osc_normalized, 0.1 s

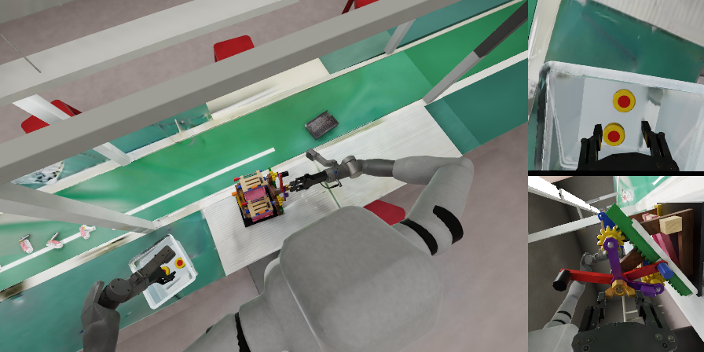R 278 -108 140, 15 99 0, -22 3 -98, 42. L 223 450 88, 11 -25 -96, -92 -38 -1, 57. Camera 129 95 1014, 26 -13 -96, -45 -89 0

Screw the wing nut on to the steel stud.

[0.001, 0.000, 0.005, 0.024, 0.204, -0.003, 1.00, 0.000, 0.000, 0.000, 0.000, 0.000, 0.000, -0.57]
